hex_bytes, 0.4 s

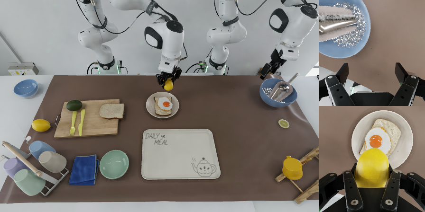R 51 726 683, -3 100 1, -90 -2 -44, 53. L 587 682 713, 0 100 0, -85 0 -52, 84. Camera 889, 1 80 60, 100 -1 0

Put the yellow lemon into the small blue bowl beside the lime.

5C7D857F67FB7F98D3DA7800800800800800800092
